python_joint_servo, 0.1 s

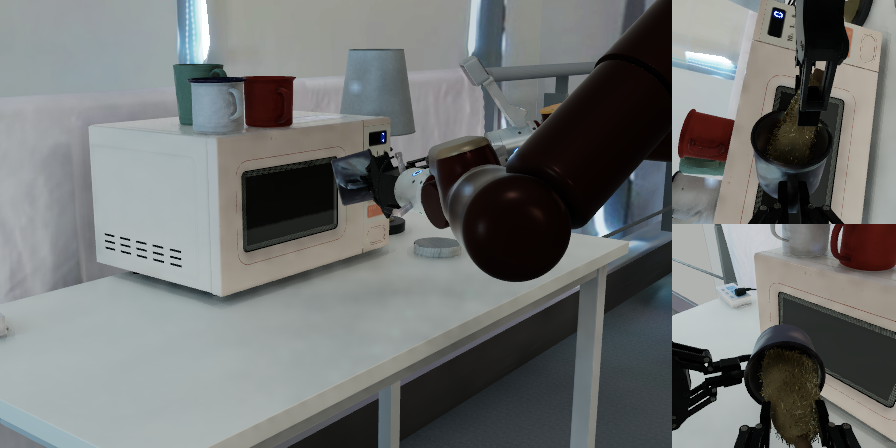R joints 25 39 -42 -108 45 20 -2, 531 -22 194, 72 65 -24, 67 -75 0, 39. L joints -29 48 59 -111 27 23 8, 533 64 192, 88 -48 -8, -18 -16 -97, 9. Camera -225 1095 407, 61 -76 -21, -78 -62 0
right.servo_j([0.436, 0.677, -0.738, -1.877, 0.779, 0.345, -0.041])
right.gripper.move(0.039)
left.servo_j([-0.500, 0.838, 1.034, -1.930, 0.463, 0.410, 0.143])
left.gripper.move(0.009)

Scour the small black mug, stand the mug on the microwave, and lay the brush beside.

right.servo_j([0.348, 0.788, -0.688, -1.993, 0.821, 0.324, -0.050])
right.gripper.move(0.000)
left.gripper.move(0.000)
